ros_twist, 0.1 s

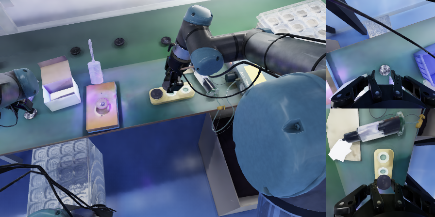R 538 104 65, -10 29 -95, -94 -34 0, 49. L 372 633 58, 12 1 -99, -4 100 0, 56. Camera 40 29 751, 49 10 -86, 13 -99 -4

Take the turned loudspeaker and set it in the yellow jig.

right_twist: {linear: {x: 0.003, y: -0.006, z: -0.007}, angular: {x: 0.00, y: 0.00, z: 0.00}}
right_gripper: {position: 0.009}
left_twist: {linear: {x: 0.010, y: 0.005, z: -0.006}, angular: {x: 0.00, y: 0.00, z: 0.00}}
left_gripper: {position: 0.056}
